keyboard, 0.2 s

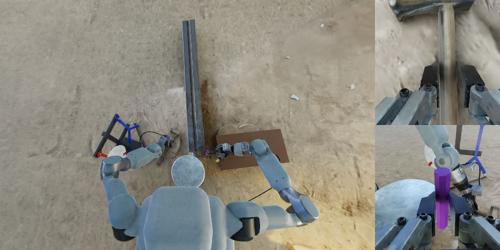R 112 1141 261, -94 34 0, 0 0 100, 16. L -140 1505 441, 33 81 48, 86 -6 -50, 18. Camera 1516, -1 93 36, 100 1 0

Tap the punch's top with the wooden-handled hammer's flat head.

R> x16 L> s1 x18
